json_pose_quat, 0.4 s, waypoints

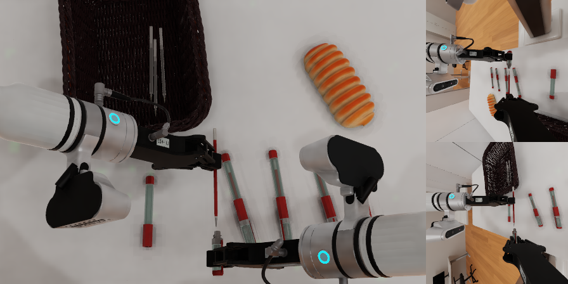R 214 0 138, -1 71 -70, 2 -70 -71, 13. L 335 13 137, 1 -71 -71, -4 71 -71, 3. Camera 150 -2 848, 28 2 -96, 2 -100 -1
{"right": {"position": [0.214, 0.000, 0.138], "rotation": [0.385, -0.923, -0.009, 0.000], "gripper": 0.013}, "left": {"position": [0.335, 0.013, 0.137], "rotation": [0.004, 0.021, -0.924, 0.383], "gripper": 0.003}}

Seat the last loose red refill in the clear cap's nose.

{"right": {"gripper": 0.000}, "left": {"position": [0.332, 0.012, 0.137], "rotation": [0.003, 0.021, -0.923, 0.385], "gripper": 0.000}}
